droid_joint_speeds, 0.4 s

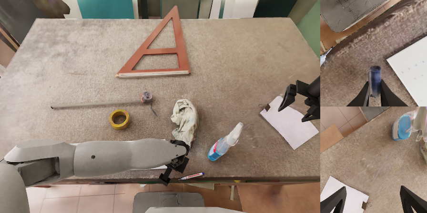R joints -53 -84 61 118 -7 25 90, 394 -364 345, -21 14 -97, 53 85 1, 71. L joints 41 34 -93 -110 -58 -37 75, 292 1 30, -2 1 -100, 51 86 0, 14. Torso joints -226. Base. Head 0 61. Camera 162 61 796, 49 0 -87, 0 -100 0

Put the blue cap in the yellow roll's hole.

[0.00, 0.00, 0.00, 0.00, 0.00, 0.00, 0.00, 0.20, 0.16, 0.25, 0.24, -0.28, 0.42, 0.19, 0.21, 1.00, 0.000, 0.000, 0.000, 0.000, 0.00, 0.00]
